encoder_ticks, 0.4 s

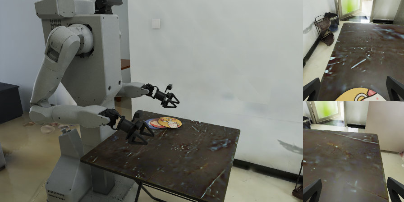R joints 31 -4 -3 127 -3 -26 1, 442 -258 154, 93 -1 -36, 0 -100 3, 89. L joints -30 3 4 -125 3 27 1, 449 250 141, 93 1 -38, 1 -100 -1, 89. Camera 766 -1130 677, -32 89 -34, 94 34 0
2405,1997,2008,3490,2009,1747,2054,89,1703,2079,2088,625,2085,2357,2058,89

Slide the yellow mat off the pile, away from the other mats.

2405,1997,2008,3490,2009,1747,2054,89,1718,2163,2110,635,2120,2415,2172,89
